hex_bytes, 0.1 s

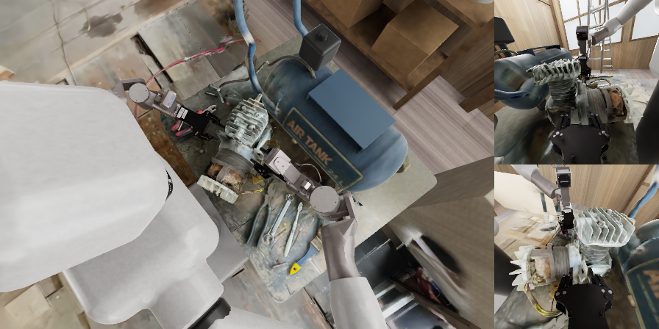R 36 750 232, -63 49 61, 64 -13 76, 37. L -90 753 311, 89 13 -44, -46 15 -87, 37. Camera 896, 0 96 27, 100 0 0

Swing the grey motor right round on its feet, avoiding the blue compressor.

7E47E87FA80380D8157E17FC7F08118008008007C6
